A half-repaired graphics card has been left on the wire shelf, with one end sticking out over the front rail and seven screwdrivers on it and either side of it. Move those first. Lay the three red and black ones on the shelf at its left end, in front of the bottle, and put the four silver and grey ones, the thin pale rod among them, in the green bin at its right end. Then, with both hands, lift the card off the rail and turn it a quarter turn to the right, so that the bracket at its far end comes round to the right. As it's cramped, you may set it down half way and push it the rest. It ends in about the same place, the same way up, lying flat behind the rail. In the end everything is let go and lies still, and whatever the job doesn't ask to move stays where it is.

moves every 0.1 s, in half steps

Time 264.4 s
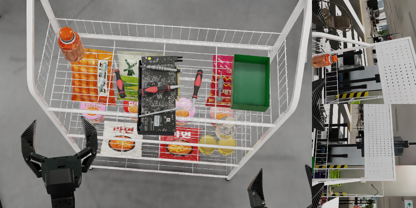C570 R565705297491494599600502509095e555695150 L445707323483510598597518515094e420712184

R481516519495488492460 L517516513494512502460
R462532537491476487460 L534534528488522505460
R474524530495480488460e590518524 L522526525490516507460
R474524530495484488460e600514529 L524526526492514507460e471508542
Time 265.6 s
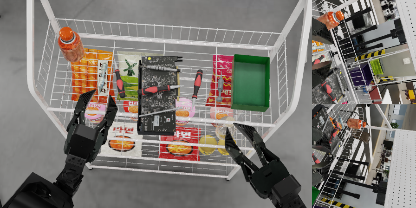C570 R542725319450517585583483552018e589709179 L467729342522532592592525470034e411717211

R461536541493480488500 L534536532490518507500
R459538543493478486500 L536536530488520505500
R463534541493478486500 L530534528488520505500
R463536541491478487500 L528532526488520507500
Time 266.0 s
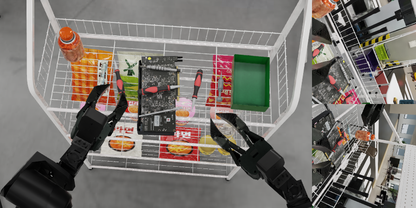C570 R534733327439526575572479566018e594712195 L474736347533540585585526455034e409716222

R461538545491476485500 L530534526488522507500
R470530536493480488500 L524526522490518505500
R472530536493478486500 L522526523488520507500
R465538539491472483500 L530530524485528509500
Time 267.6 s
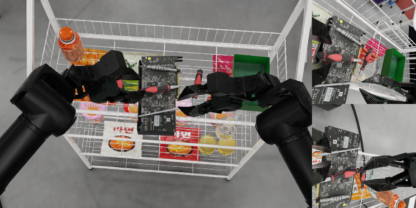C570 R514752343428569507495485599018e586699256 L490753357564572527530508405034e409697266

R492508503493480488500 L506508504490518507500
R496512500491478487500 L506510504488520505500
R494512498491474483500 L506512504486526507500
R496508502495482488500 L500510506490516507500
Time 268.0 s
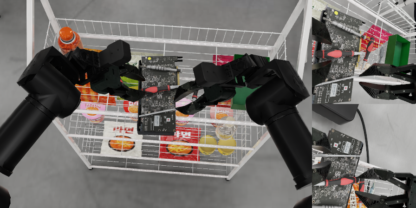C570 R512754342435576491477492597018e579693266 L492754357564576510514501401034e414693273

R502504502498494496500 L498502506
R506504500
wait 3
R496504498 L504506498
R492508497500502500500 L508510497500498500500
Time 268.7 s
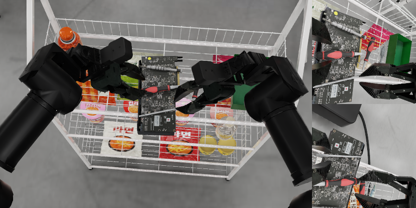C570 R512755342436576490476493597018e577692267 L492755357564577509514500401034e415692275

R490510497 L512512495
R492510497 L514510493500496500500
R492510497 L516508495
R492512495500502500500 L516508495
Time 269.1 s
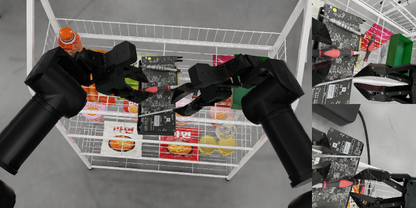C570 R511757342436576491477493597018e577693267 L494757356563577510516500401034e416693274

R494508496 L510506497
R494508498 L508508499
R492510501 L508512501
R490512499 L510514501
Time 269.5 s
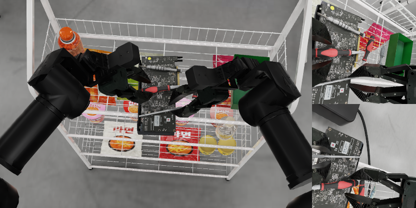C570 R509758342436576491478493597018e576694267 L496758356563577510516500401034e418694274

R492512499e502494504 L510514501
R494512498e504494504 L510512499
R498510500 L510512501
R494508498 L510512501
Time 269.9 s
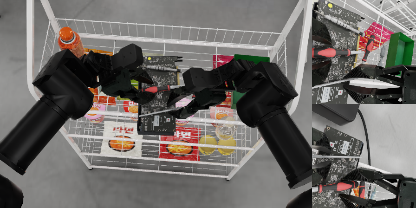C570 R508760341436576491478493597018e575693267 L498761356563577510516500401034e420695275

R490508499 L508510499
R490508499 L506508500
R494508498 L504506500
R498508500 L502504500
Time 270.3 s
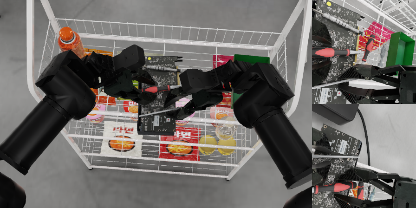C570 R506762341436576491478493597018e574693267 L498762357563577510516500401034e421695275

R500508500
R500506500
R502508500
R500500500 L500500500
